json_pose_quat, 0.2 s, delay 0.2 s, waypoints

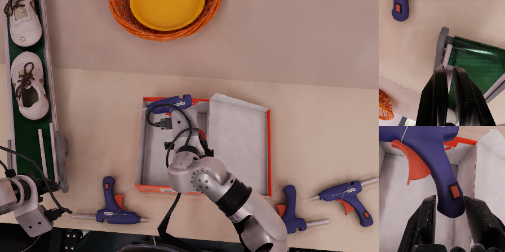R 354 2 113, 66 2 -75, 19 -97 15, 28. L 200 286 124, 33 -10 -94, -45 85 -26, 6. Camera 78 -32 1002, 32 5 -95, 14 -99 0
{"right": {"position": [0.354, 0.002, 0.113], "rotation": [0.036, 0.928, 0.119, 0.351], "gripper": 0.028}, "left": {"position": [0.200, 0.286, 0.124], "rotation": [0.150, -0.254, 0.951, -0.094], "gripper": 0.006}}

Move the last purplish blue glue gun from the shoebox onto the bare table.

{"right": {"position": [0.355, 0.006, 0.133], "rotation": [0.076, 0.852, 0.219, 0.469], "gripper": 0.000}, "left": {"position": [0.234, 0.261, 0.154], "rotation": [0.096, -0.323, 0.923, -0.186], "gripper": 0.000}}
